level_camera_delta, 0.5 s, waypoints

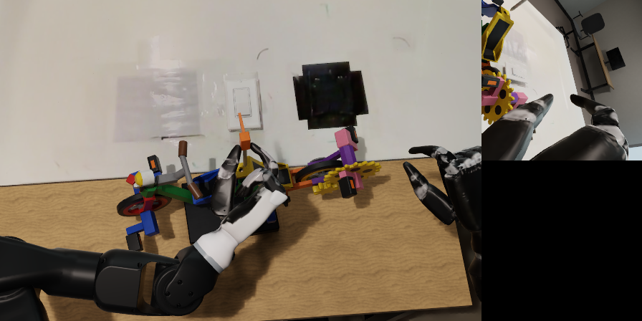R 236 788 302, -73 24 64, 16 -85 50, 18, tips 14 90 168, 13 126 188, 6 91 124, -8 97 116, -31 110 118. L 6 801 325, -16 -18 97, 99 -1 16, 13, tips -11 101 161, -12 141 168, -3 110 116, 11 112 111, 35 114 109. Camera 1118, 0 94 35, 100 0 0

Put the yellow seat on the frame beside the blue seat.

R516503498497501517506t500501500i500500500 L500498500501500501487t500500500i500499500
